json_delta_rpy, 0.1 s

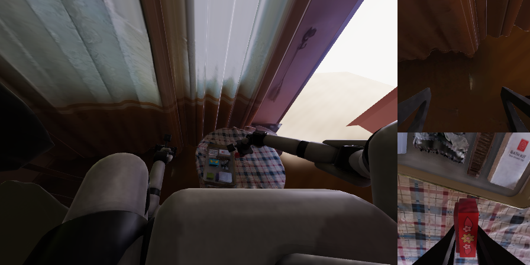R 480 -220 91, 1 0 -100, 99 16 1, 23. L 529 283 78, 71 14 -69, -3 -97 -22, 89. Base. Camera 65 61 722, 70 0 -72, 0 -100 0

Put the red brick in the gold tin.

{"right": {"position": {"x": -3.1, "y": 11.6, "z": 1.6}, "rotation": {"roll": -0.1, "pitch": -0.1, "yaw": -1.2}, "grip": 0.20}, "left": {"grip": 1.00}}
